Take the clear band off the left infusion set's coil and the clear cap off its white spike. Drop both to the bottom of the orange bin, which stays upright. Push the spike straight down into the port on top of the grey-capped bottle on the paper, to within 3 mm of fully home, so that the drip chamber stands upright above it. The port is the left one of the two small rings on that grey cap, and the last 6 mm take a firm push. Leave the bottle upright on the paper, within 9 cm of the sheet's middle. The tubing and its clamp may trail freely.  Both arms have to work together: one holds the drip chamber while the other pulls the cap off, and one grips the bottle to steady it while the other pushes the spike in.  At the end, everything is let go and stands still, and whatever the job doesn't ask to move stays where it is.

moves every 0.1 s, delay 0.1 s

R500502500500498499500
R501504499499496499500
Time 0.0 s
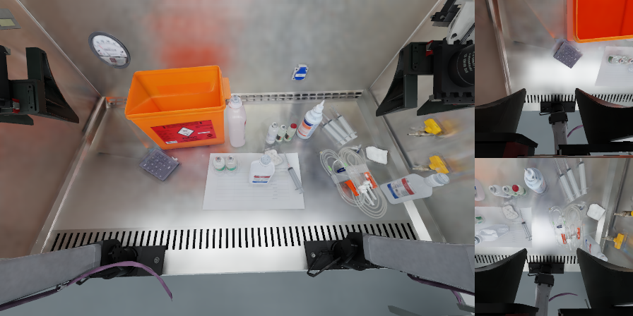C564 R586569309497588547600501504087 L410567300500589546600498504087

R502508498498492497500
R502511498498488496500
R503516498497483494494
R503517497498479493494
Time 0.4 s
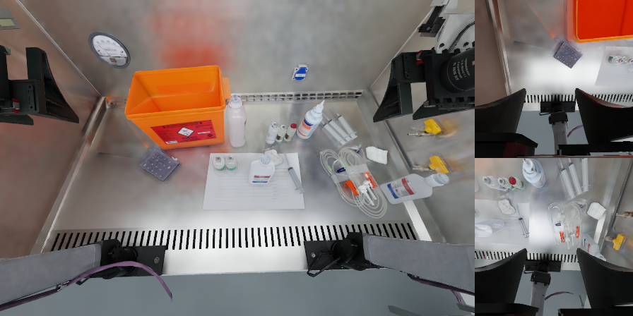C564 R586573308496591541599499513085 L410567300500589546600498504087

R504521496497473492493
R504523494497469491500
R505525494497465490493
R506527494497463490495
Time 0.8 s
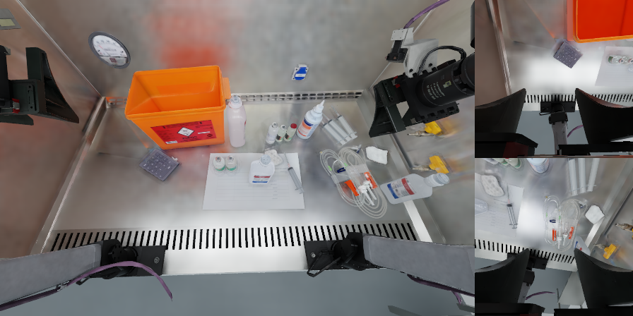C564 R588583306494595532592493538076 L410567300500589546600498504087

R506528495496461490493
R506528495496461489500
R506528495496460489493
R508528495496460488495
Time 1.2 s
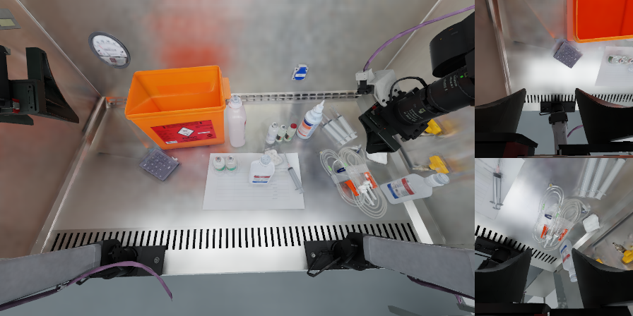C564 R591595303493597521572490569068 L410567300500589546600498504087

R509528495496460487493
R509528495495460487500
R509528495495460487493
R510528496495460487495
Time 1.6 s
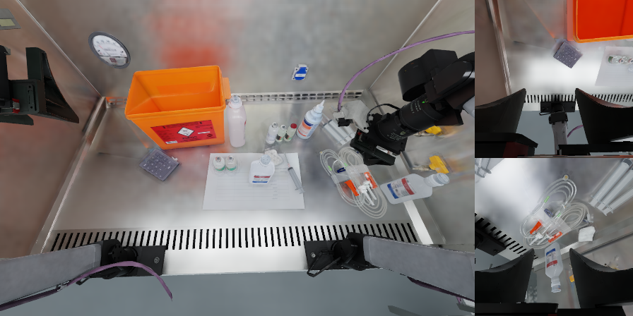C564 R593605301496599512544491589060 L410567300500589546600498504087

R509527496495461487494
R509526496495462487500
R509522497495465488495
R508519497496469489500
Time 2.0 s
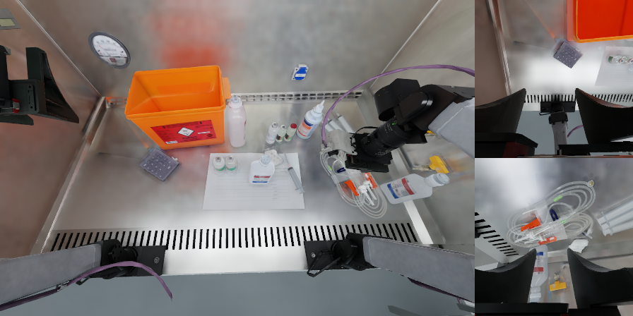C564 R595618298505600504504496600053 L410567300500589546600498504087

R507514499497474491500
R506511499497477492500
R505506501499482494500
R503503501499486495500
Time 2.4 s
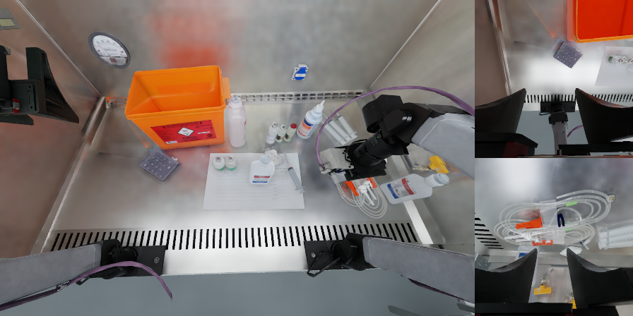C564 R597624297511599501482501598051 L410567300500589546600498504087

R502500502500491497500
R501498503501494497500
R501497503502496498500
R501497502501497498500
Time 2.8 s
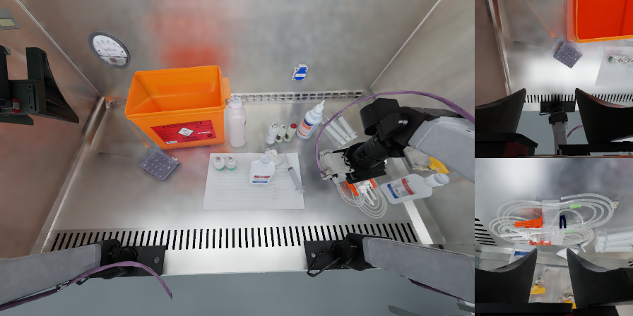C564 R597624297512599501477502597051 L410567300500589546600498504087

R501497502501497499500
R501497502502498499500
R500497501
R500498501
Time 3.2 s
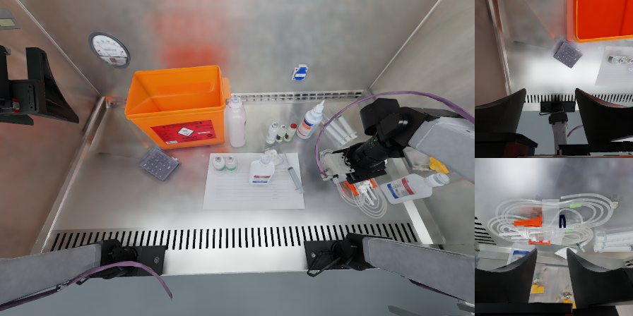C564 R598624297513599502475501597051 L410567300500589546600498504087

hold
hold
hold
R500504499
R500508499
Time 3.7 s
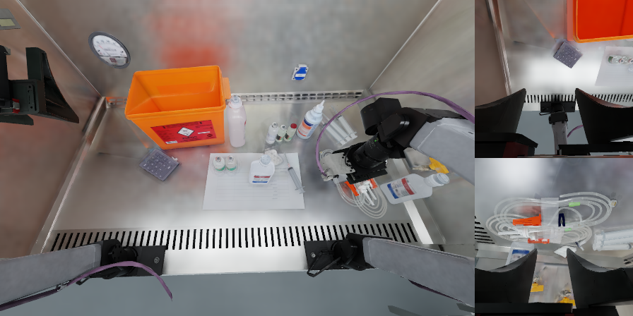C564 R598624298513599503475500597051 L410567300500589546600498504087

R500514498499501500495
R501519497499501500495
R501521497
R501522496497501500500
